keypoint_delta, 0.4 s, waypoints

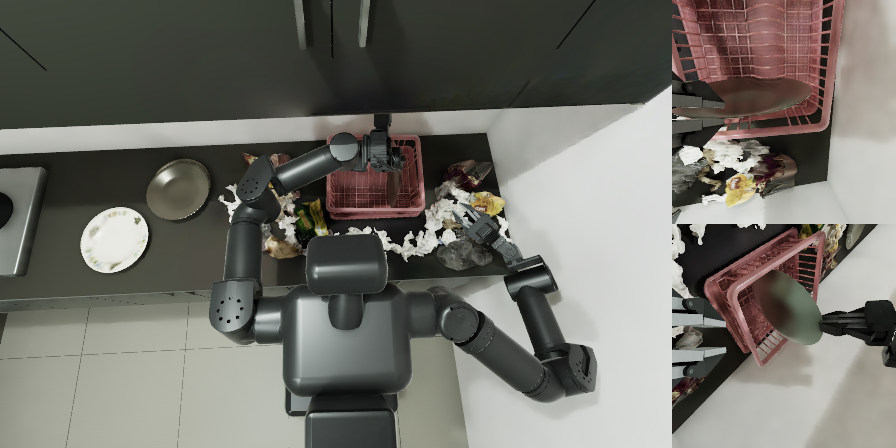R 400 1028 374, -51 34 79, 64 -46 61, 22. L 192 979 507, 40 89 22, 92 -39 -8, 12. Camera 1238, 0 95 30, 100 0 0

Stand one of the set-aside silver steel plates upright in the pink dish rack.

R500500500503498503497502497 L439478475500494522491494528
